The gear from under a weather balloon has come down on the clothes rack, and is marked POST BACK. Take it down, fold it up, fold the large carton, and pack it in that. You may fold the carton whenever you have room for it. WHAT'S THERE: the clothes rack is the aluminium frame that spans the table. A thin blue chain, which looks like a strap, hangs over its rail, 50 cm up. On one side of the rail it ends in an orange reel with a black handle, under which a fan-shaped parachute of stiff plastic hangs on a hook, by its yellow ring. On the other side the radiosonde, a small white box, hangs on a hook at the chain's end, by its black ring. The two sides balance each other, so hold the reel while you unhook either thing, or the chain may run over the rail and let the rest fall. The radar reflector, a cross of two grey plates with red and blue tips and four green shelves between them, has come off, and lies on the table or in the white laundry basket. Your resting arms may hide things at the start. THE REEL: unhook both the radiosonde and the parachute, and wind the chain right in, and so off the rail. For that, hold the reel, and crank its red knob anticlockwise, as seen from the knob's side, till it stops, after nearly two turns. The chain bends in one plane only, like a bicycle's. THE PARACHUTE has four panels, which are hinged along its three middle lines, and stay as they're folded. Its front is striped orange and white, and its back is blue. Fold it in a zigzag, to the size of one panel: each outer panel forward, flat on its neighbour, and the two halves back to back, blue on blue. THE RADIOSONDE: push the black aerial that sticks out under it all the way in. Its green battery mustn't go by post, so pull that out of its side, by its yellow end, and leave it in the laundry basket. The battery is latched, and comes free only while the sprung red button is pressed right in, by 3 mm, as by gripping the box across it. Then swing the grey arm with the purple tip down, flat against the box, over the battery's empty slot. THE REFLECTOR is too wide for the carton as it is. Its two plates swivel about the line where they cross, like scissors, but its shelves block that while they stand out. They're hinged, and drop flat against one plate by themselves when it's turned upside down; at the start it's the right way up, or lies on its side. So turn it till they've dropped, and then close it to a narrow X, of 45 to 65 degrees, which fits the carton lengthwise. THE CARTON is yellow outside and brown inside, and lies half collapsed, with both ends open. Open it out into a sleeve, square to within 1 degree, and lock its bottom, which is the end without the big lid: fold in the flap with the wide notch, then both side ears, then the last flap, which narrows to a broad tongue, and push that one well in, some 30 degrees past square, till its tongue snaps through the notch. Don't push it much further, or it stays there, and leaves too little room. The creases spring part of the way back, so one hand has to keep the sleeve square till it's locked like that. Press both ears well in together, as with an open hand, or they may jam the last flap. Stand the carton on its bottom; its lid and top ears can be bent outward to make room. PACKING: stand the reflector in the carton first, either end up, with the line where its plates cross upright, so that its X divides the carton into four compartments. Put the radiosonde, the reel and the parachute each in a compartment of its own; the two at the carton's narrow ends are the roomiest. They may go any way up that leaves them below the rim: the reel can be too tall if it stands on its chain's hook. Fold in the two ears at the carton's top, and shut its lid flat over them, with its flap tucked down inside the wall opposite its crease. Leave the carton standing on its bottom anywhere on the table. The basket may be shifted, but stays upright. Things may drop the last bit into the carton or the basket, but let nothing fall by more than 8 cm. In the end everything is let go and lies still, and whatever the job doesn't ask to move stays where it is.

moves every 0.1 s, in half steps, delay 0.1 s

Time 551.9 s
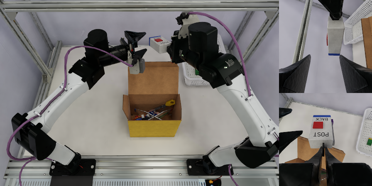C559 R527632380461537584592514536004 L508630386592505539509594466061

R498500504 L492546494485502508500
R498500504 L494546495485502508500
R500500504 L494546495485502508500
R500500504 L492546494485502508500
